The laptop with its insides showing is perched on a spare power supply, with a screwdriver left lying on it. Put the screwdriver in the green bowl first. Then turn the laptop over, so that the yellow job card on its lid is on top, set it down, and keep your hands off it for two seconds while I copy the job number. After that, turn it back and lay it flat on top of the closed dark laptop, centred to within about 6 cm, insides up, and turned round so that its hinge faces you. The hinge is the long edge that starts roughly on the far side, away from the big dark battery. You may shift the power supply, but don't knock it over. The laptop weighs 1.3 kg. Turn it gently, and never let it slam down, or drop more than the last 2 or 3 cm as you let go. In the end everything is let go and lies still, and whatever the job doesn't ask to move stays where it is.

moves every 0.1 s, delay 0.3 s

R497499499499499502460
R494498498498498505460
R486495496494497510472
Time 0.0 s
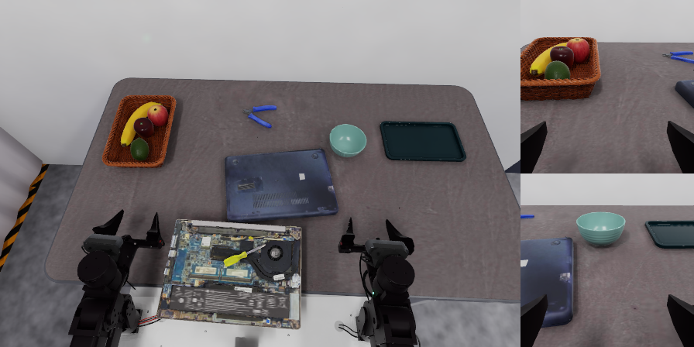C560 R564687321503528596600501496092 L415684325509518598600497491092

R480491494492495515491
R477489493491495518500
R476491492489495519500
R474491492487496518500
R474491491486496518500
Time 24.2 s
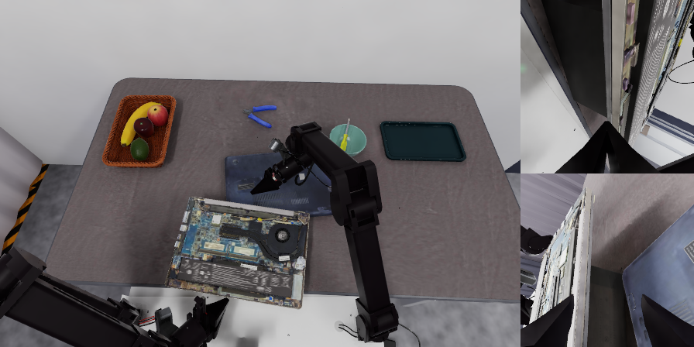C560 R489692343419536453507585553051 L475692273558547567510415552000

L499495505503498498500
L499496504503498499500
L499496504503498499500
L499496503
L499498502
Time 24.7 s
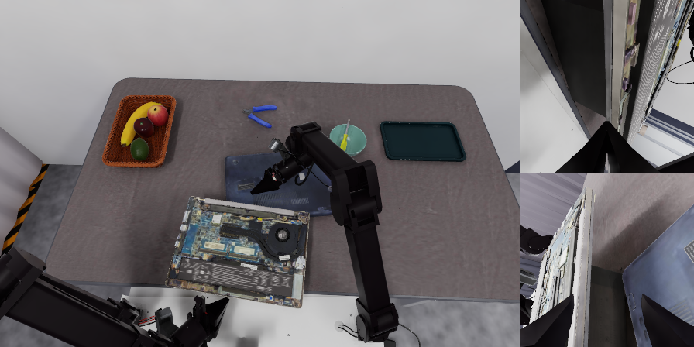C560 R489692343419536453507585553051 L475692274558546567508415551000

L500499500
hold
hold
hold
hold
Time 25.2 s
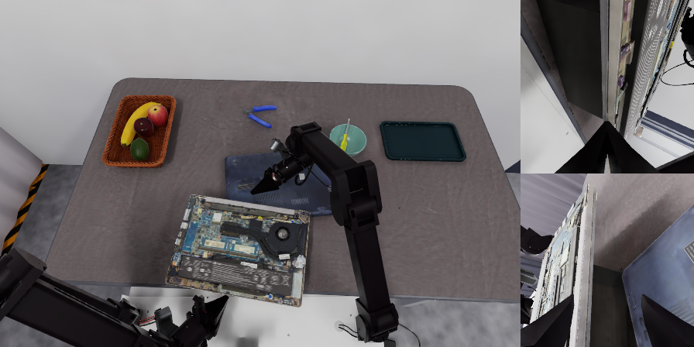C560 R489692343419536453507585553051 L475691275557544570507413549000

R499500498500499500506 L500495498500501500540
R499500495500498499506 L500490497499501500540
R498501490499497498500 L500491500500499501540
R498502485499495497500 L501506496495501504527
R498503481499494496500 L501516498493501506513
R498504480499494495500 L502518500493501507505
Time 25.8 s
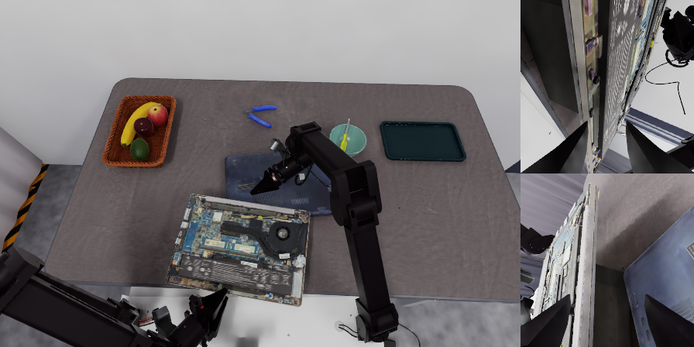C560 R488691343419536453507585552057 L475686276556538573502411545035

R498504481499494495500 L503519501493501507500
R498503484499495496500 L503520501493501507500
R499503486499496496500 L502520502494500508500
R501503491500497497500 L500519499494501508500
R501503493500498498500 L500518499494502507500
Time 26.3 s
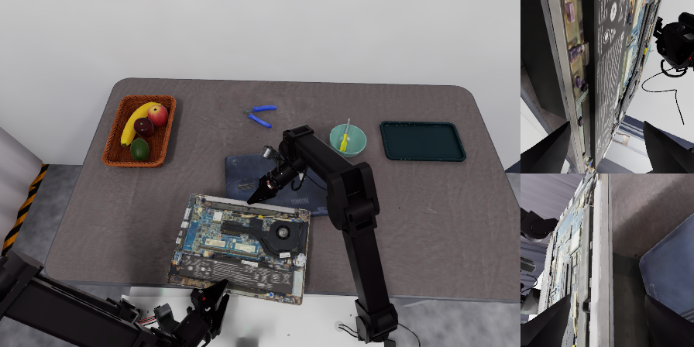C560 R486692334426539445507586551057 L476686280552538576501410544055

R500503492499498498500 L502516497493502506500
R499503491499497497500 L503517497493502505500
R499502490499497497500 L503517497493502505500
R500502491499497497500 L503516496493503505500
R501502494 L503515494492504505500
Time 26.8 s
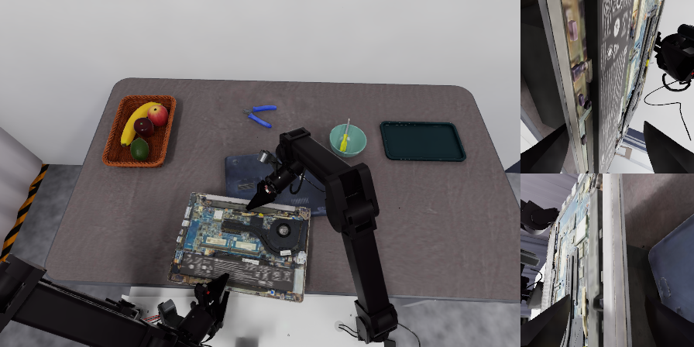C560 R486692331429540442508586551057 L476688283546539580503410543055

R501502497 L503515492492504504500
R501502498 L503515491492504504500
R501502498 L503514490492504503500
R501502498 L503514490492504503500
R501502498 L502514491492505503500
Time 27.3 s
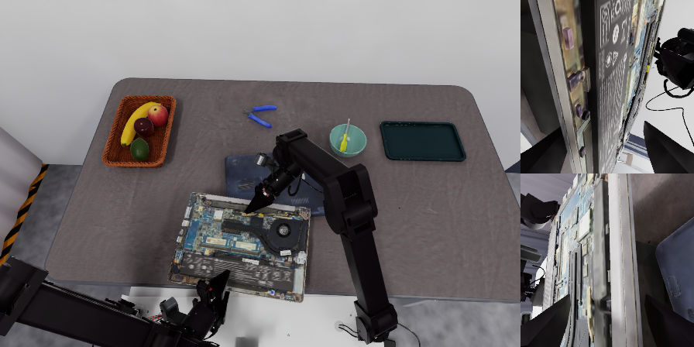C560 R485692329431541441508586550057 L476689285544540581504410543055

R501502499 L502512492493504503500
L502509493495503503500
L501506495496502502500
L500504498
L500502499
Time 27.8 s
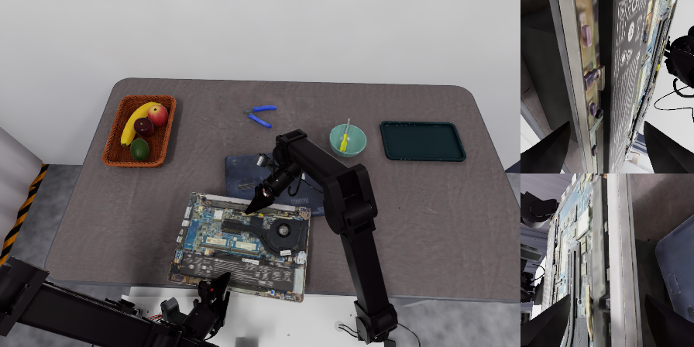C560 R486692329431541440509586550057 L476691283545544578507412547055

hold
hold
hold
R501500503501500500500 L502500503
R501500505502500501500 L503500505500500499500
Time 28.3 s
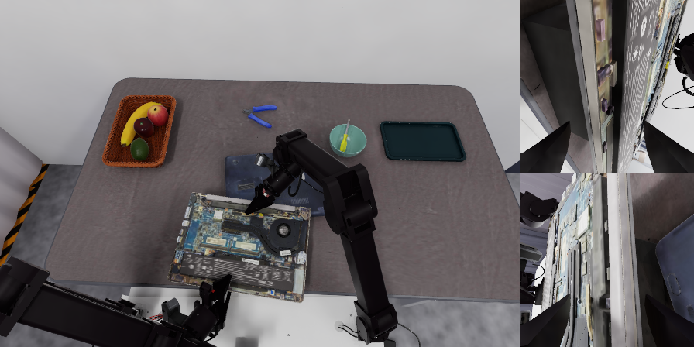C560 R486692329431542440509586550057 L476692283545547576508413549055

R501500507503501501500 L504500506
R501501505 L503500504
R500501504 L502499502
R500501502
hold
hold
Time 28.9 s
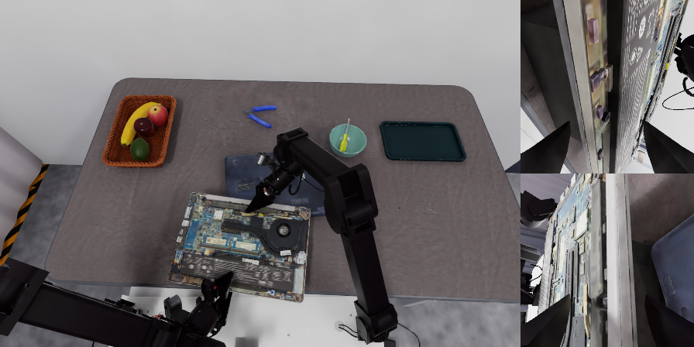C560 R486692330431543441508585552057 L477692284546547576508413549055

hold
hold
hold
hold
R500500500500500500460 L500500500500501500460
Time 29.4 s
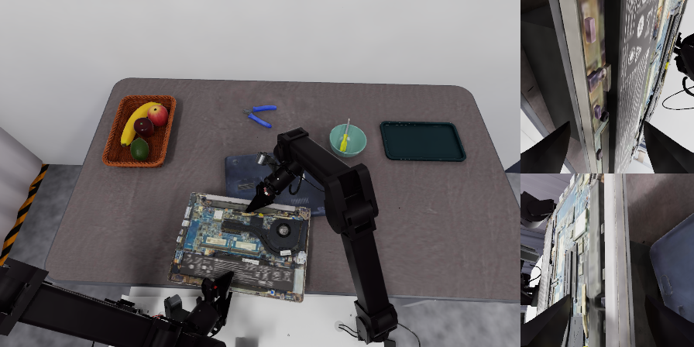C560 R486692330431543442508585553057 L477692284546547576508413549055

R500500500500500500460 L500500500500501499460
R500500500500500500460 L500500500501500500460
R500500501501499500470 L500500500500499499472
R500500501501499500470 L500499500500499499472
R500500501501499500470 L500499500500499499472
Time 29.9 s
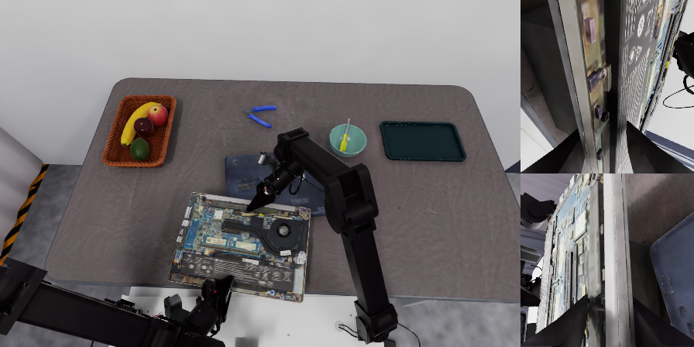C560 R486692330431542442509585552030 L477692284546546576509413548029

R500499501 L500498500
R500497501 L500497500
R500493501 L500493500
R500490500 L500489500
R500486500 L501485501
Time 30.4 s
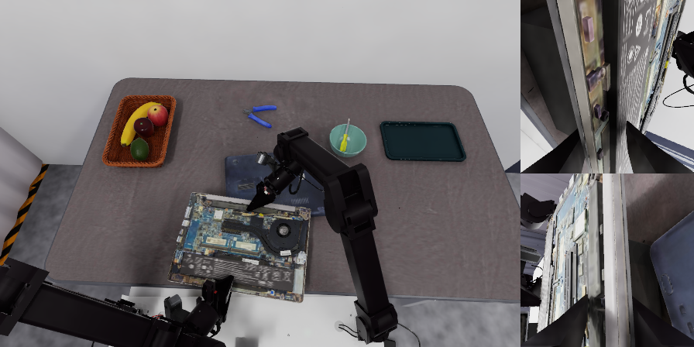C560 R486692330431542441509586551030 L477692284546546576509413548029

R500483500 L502483501500499497490
R499485501502500502490 L502485501501499496490
R499488501503500503490 L502489501501499496490
R499489501503500503490 L503491502502499496490
R499490501503499503490 L503491502502499496490
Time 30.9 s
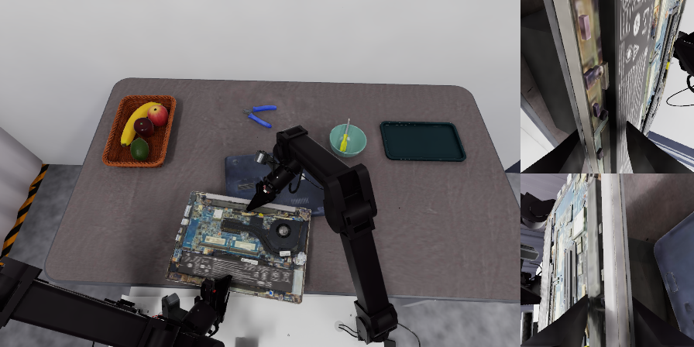C560 R486691330432543440511586549030 L477690284545549575512414549029

R499490501503499503490 L503491501502499496490
R499490501503500503490 L503492501502499496490
R499492501503500504490 L503493501501498496490
R498494501502500503490 L503494501501498497490
R498497501501500503490 L502496501500499497490
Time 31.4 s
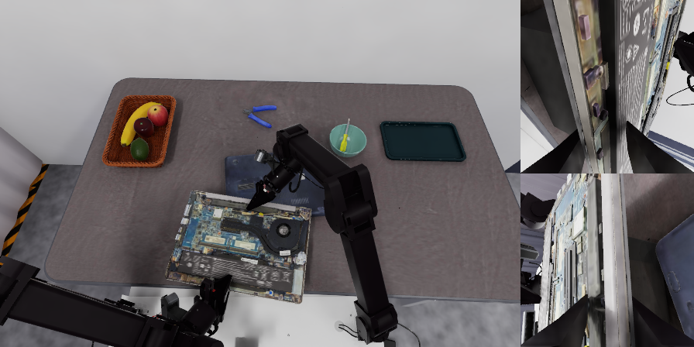C560 R486690330432543440511586550030 L477689284546548575512413549029

R498497501 L501496501500499497490
R498498501 L501497501
R498499501 L501498501
R498499501 L501498501
R499498501 L501498501
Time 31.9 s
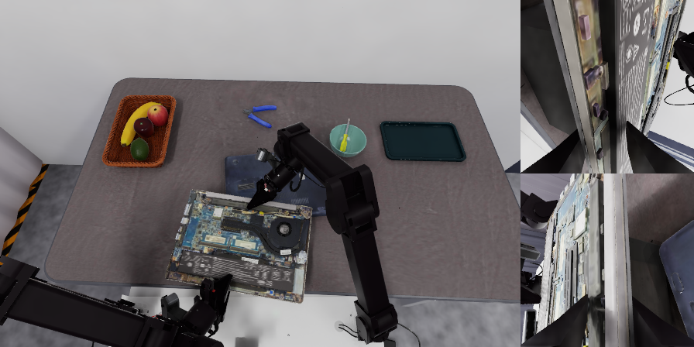C560 R487688330432543441510585551030 L477688284546547575510413548029

hold
hold
hold
hold
R501498501500502500490 L498498502500501500490
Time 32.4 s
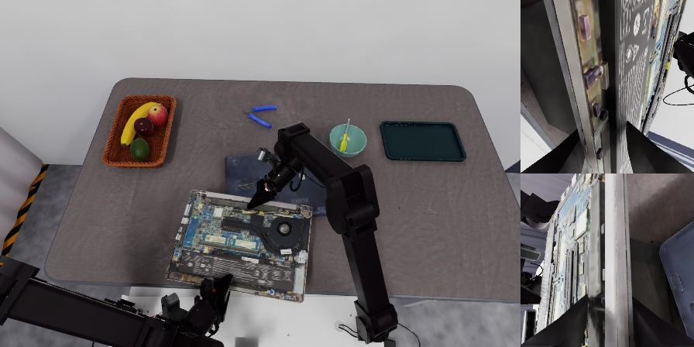C560 R487688330432543441509585551030 L477688284546547575510413548029

R503497501500504500490 L497497503500503500490
R509496502499509499490 L494495506501507502490
R514496503498513497490 L491494509501511503490
R518494503498517496490 L487493514501515505490
R519494503498519496490 L485492517502517506490
R520496502498520496490 L486495519503517506490
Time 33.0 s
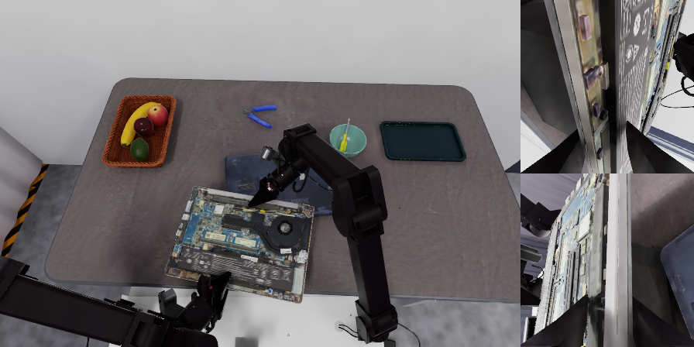C560 R488686331426542447511585552030 L476686286551546573510413548029

R520499500498520495490 L485498520504517507490
R518503499497520495490 L486501521505517507490
R517505497496521496490 L486502521505517506490
R515506495495521496490 L487502522505517506490
R514505494495521497490 L489501522505518505490
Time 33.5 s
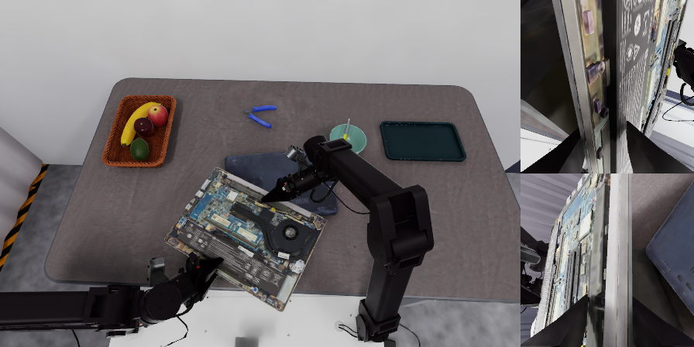C560 R497681332414542473527585546030 L471682293568547556524413543029

R511504493496521498490 L492500521506519503490
R511502492496521499490 L494498521506519502490
R509501491496521500490 L496496522506519502490
R508500490496521500490 L497494522507520501490
R506500489497521501490 L498494521507520500490
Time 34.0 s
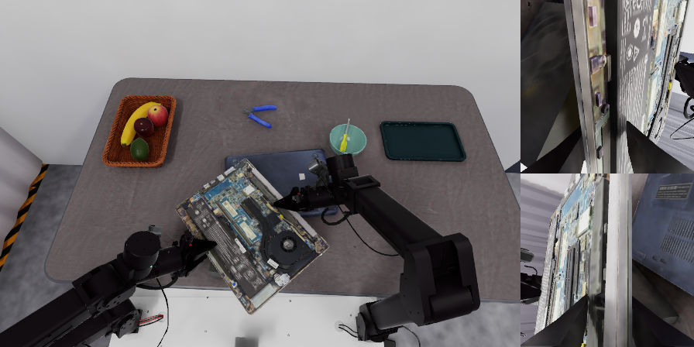C560 R506682329412547504545584531030 L465684304579550536540414532029

R504500488497521501490 L500493520508520500490
R503500486497521502490 L502493519508520499490
R502500485497521502490 L503492518508521498490
R500499484497520503490 L505492516507522497490
R498499483497520503490 L507491515507523496490
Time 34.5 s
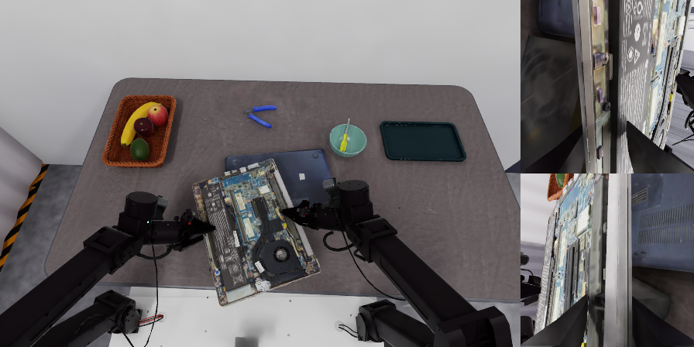C560 R511682323419548534555583512030 L464684315584552517549415517029

R497500481497520503490 L508491513506523495490
R496499480497519503490 L510490511505522494490
R495500479496519504490 L512490508504522493490
R493500479496519504490 L512490508504521492490
R492499479497520505490 L514489506503521491490
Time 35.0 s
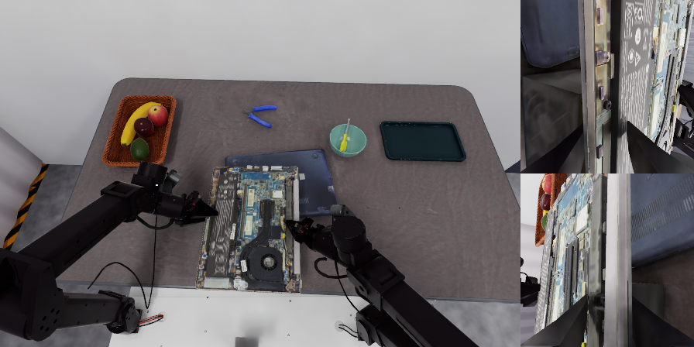C560 R512682315436549559557582493030 L465685324584554495554416498030

R491498479498520505490 L516488505502521490490
R491498480498521505490 L519488504501520489490
R490498480498521506490 L520488503501520489490
R489500480498522506490 L521490501500519489490
R489502481499522506490 L523491500498518488490
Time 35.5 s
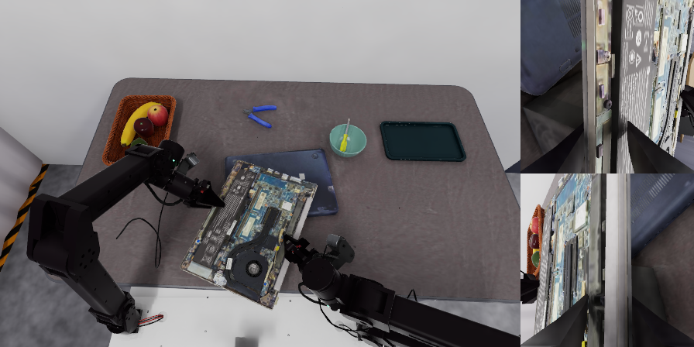C560 R510683306458550576552582476030 L469686331579556473551417477030

R490504483500523507490 L525494498497517488490
R492505485502522506490 L526494496496515487490
R495502491504517506490 L523490495495510487490
R499501497506512505490 L520490494494506486490
R501500501507510504490 L518489494494503486490
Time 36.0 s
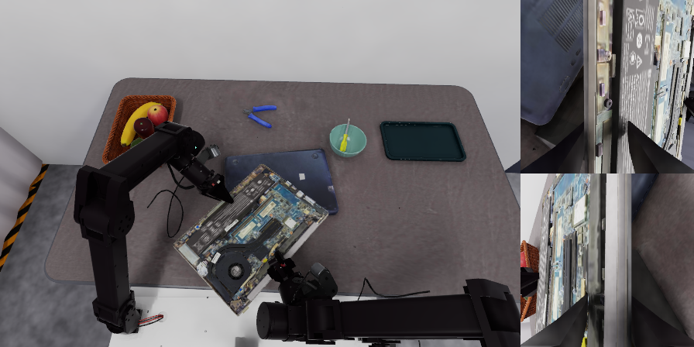C560 R504687296480554582541580457030 L474690335567557453542418460031

R501499503508509503490 L517489494493501487490
R503498505508507501490 L517489494493500487490
R505499507509505500490 L516491494493499488490
R507501508509503498490 L515494493493499488490
R507502508509502498490 L515496493493499488490
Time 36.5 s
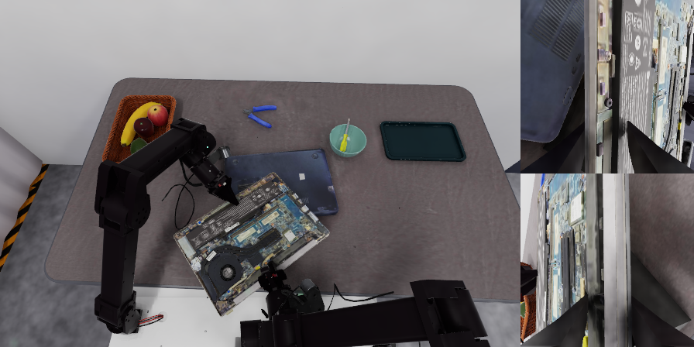C560 R501691293487555583531581451030 L476693335563557448537418455030

R507503508508502498490 L515498493493499488490
R507502507507502498490 L514498492493499489490
R507500507506502498490 L514498492494500490490
R507500507506502498490 L514498491494500491490
R507500506505502497490 L514498491494500491490
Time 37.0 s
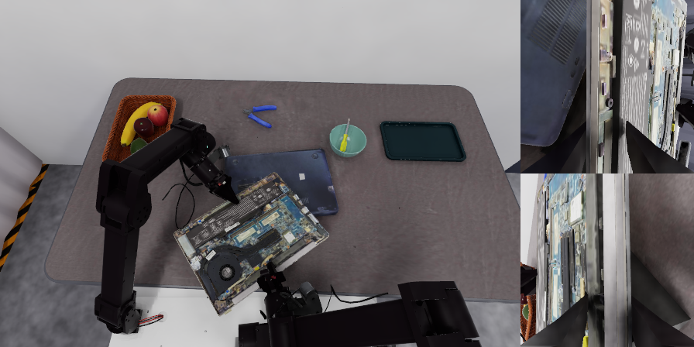C560 R501692293487552584530583453030 L476693335566554448535417457028

R507500506505502497490 L514498491494500491490
R507500506505502497490 L514498491494500491490
R507499506505502498490 L514498491494500492490
R507499506505502498490 L513499491494500492490
R507499506505502498490 L513499491494500492490
R506499506505502498490 L513498491494500492490
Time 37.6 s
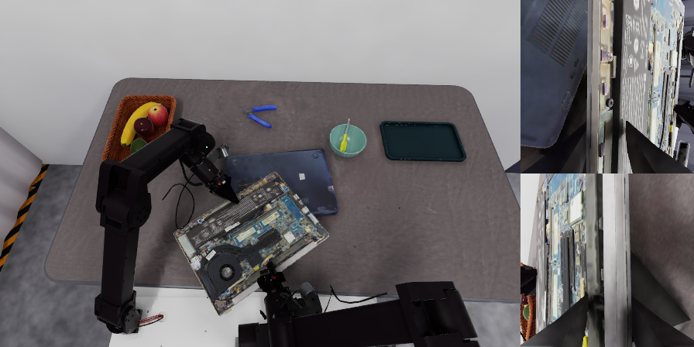C560 R501692293487552585530583453030 L477692336566554448534417457028

R506499506505502498490 L513499491494500492490
R507499506505502498490 L513499491494501492490
R507499506505502498490 L513499491494501492490
R507499506505502498490 L513498491494501492490
R507499506504502498490 L513499490494500492490
R507499506504501498490 L513499490495500492490
R507499506504501498490 L513499490495501492490
R506498505504502498490 L513499490494501493490
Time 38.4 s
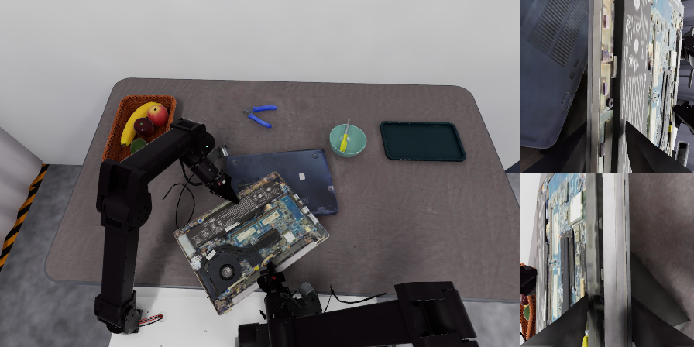C560 R501692293487552585530583454030 L477692336567554448534416457028

R505498505504502498490 L512499490494501493490
R506498505504502498490 L512499489494501493490
R505498505504501498490 L512499489494501493490
R505498505504501498490 L512499490494501493490
R505497502499497499540 L501500494497498496540
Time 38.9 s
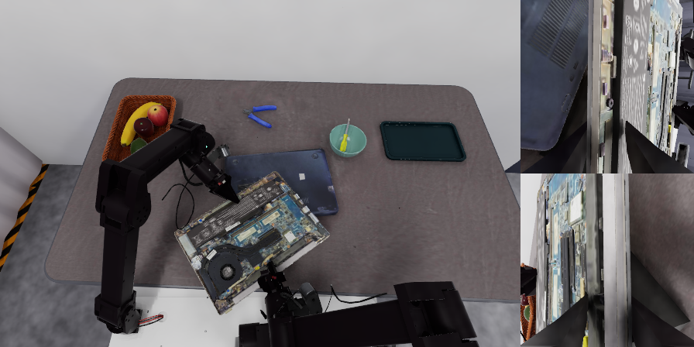C560 R501692293487551585530584454030 L477692336567553449534416457027

R505496499495493501540 L491500498499494500540
R512494501492487502534 L484499495497488498537
R516494502490484503514 L482493491493482493517
R519495508491481501500 L484492485491480489500
R518499510492480500500 L488490482491481486500
R517500512494478500500 L489489480491481484500
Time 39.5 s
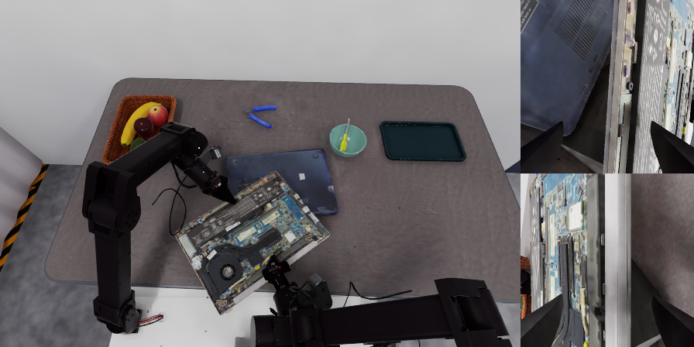C560 R507690294476559577535579450069 L470695336570559460543421457069

R516501512496477500500 L488489479492481483500
R516501513498476501500 L487489479492481483500
R516501513500476502500 L487488479492482482500
R514499512502475505500 L487488479493483482500
R513498512504475507500 L487488479493484481500
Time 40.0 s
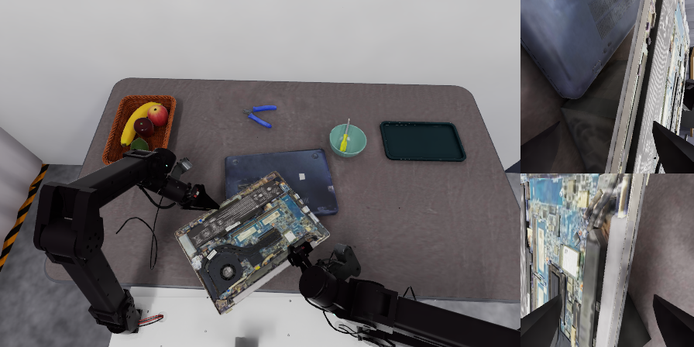C560 R518692301455568558551573453069 L459694330585551484546415476069

R512496512507475509500 L488487479494485481500
R512496512509476510500 L488487478495486481500
R511495513510478511500 L491488477496488481500
R511493514511479512500 L493489475496490481500
R508493516511480513500 L499488474497494482500
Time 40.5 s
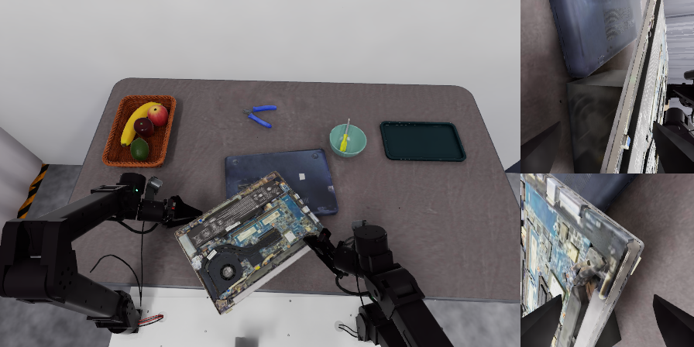C560 R528694307433563540556578471069 L450693324592538508539408493069

R506495517510481514500 L503488472497496482500
R497495517510482514500 L509489472497500482500
R490496516509483515500 L512490472497503483500
R485495512507484515500 L514490474498506483500
R484496508505486514500 L514490475498507484500
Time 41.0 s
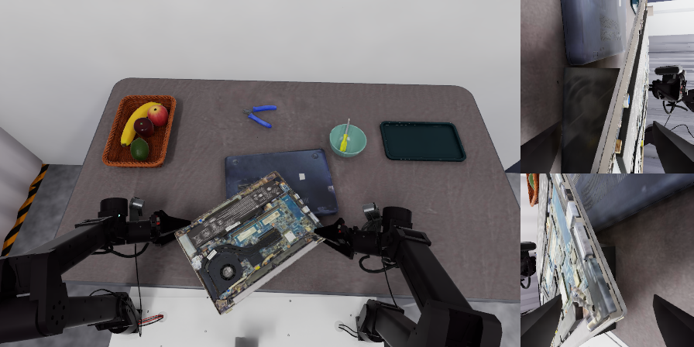C560 R533693314413543522543590495069 L446693316594526521526404501069

R487496504503490511500 L512489479498507486500
R489497503501493507500 L511489481498507487500
R490497503500496505500 L510490481498507487500
R490498502500497504500 L509490480497507487500
R491498503499497504500 L509490481498507487500
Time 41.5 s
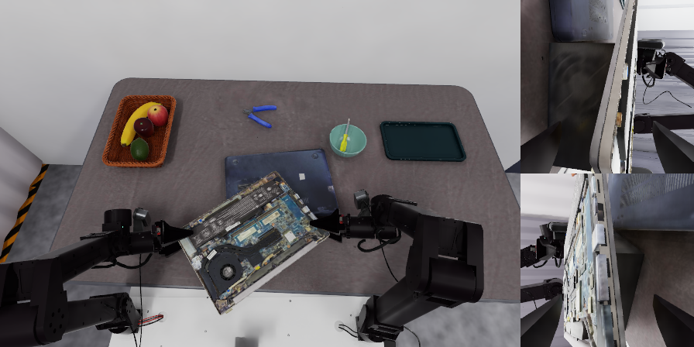C560 R528692319403525507526596511069 L450693311597518517518402501069

R491498504499497504500 L509489481498506487500
R490498503498497504500 L508488482499506488500
R492499501498498503500 L506488484498505488500
R496499500498499502500 L505489486498504489500
R498499500 L504489487498503490500
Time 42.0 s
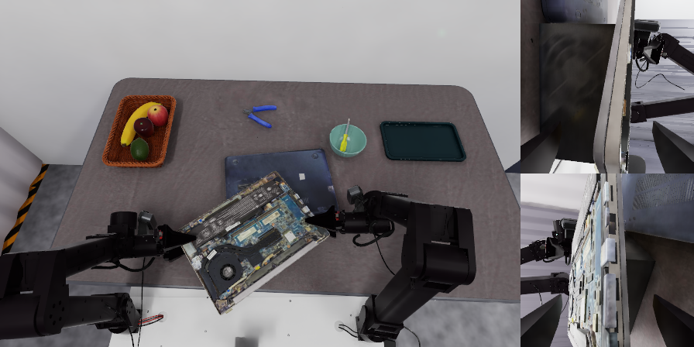C560 R525692321402521503521597514069 L452694307598514512514401502069

R498499499 L503489488498503490500
R498499499 L503489488498503490500
R498499499 L503489488498504490500
R498500499 L503490491499503492500
L501492494500502494500
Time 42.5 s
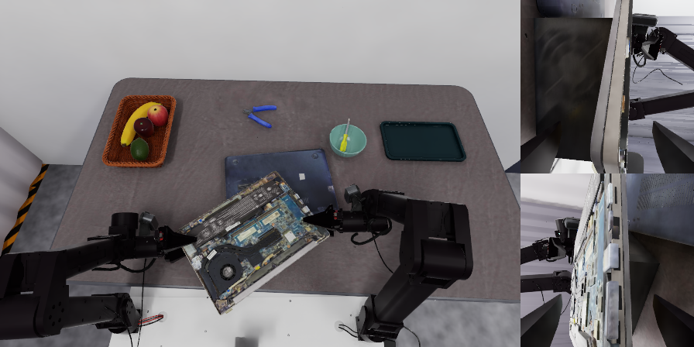C560 R524692321402519502519597515069 L453693306599512510512401503069

L501495497500501496500
L500497498
hold
hold
hold
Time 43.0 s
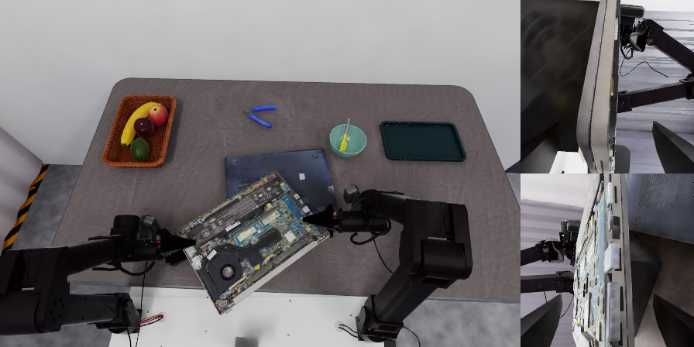C560 R523692321402519501519597512069 L453691304600505507505400504069

hold
hold
hold
hold
hold
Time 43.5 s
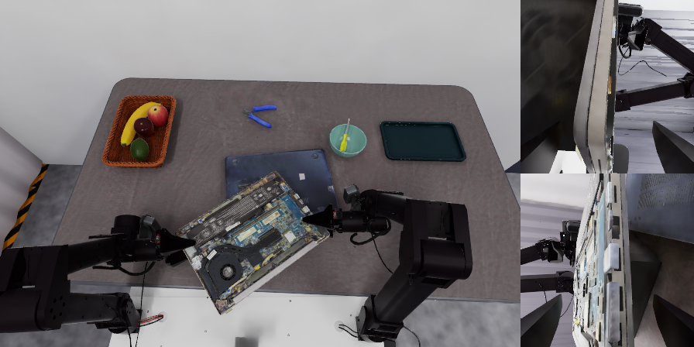C560 R523692321402519501519597512069 L453691304600505507505400504069

hold
R500500500500500500460 L500500500500500500460
R500500500500500500460 L500500500500500500460
R500500500500500500460 L500500500500500500460
R500500500500500500463 L500500500500500500463
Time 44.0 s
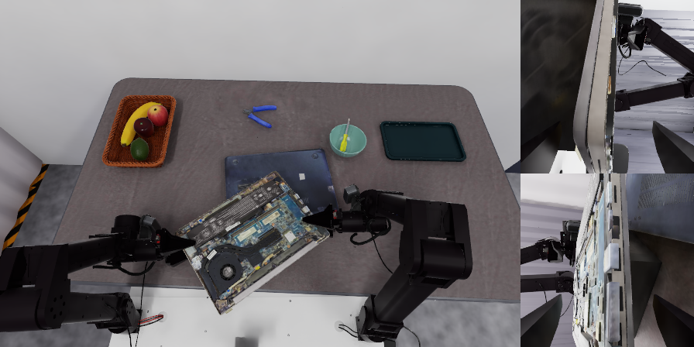C560 R523692321402519501519597512056 L453691303600505507505400504056

R500500500500500500475 L500500500500500500475
R500499500501500500480 L501497500500500498484
R500499500501500500480 L500498500500500498484
R500499500501500500480 L500498500500500499484
R500494500500501501490 L501493500
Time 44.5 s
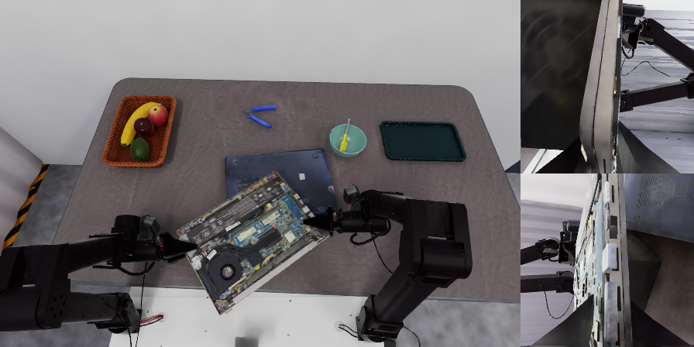C560 R523692321402519501519598512021 L453692304600506507506400504016

R500490500500502502490 L501488500
R499476500495503504490 L500475502495500497490
R499464500491505506490 L500464503491500496490
R500459499485507508490 L499459505487500495490
R499458499482508509490 L499461506485500495490
